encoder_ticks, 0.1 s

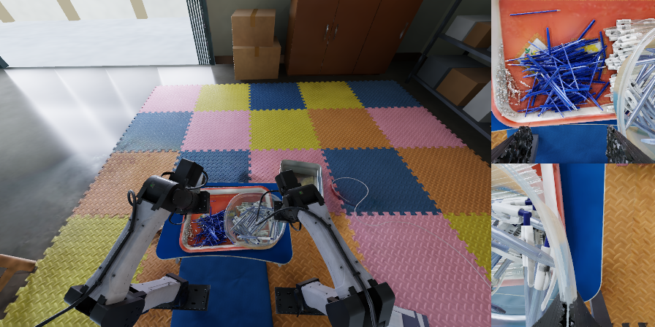R joints 18 76 74 -75 3 19, 246 -158 190, 22 2 -98, -3 -100 -3, 3. L joints -20 75 89 -84 0 -23, 245 144 261, 31 -11 -94, 3 -99 12, 51. Camera -51 -34 862, 63 4 -77, 3 -100 -2
2254,2916,2891,1192,2083,2268,3,1820,2907,3059,1094,2046,1784,51

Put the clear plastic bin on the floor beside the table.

2045,2898,2909,1185,1969,2078,0,1958,2853,3052,1073,2075,1936,51
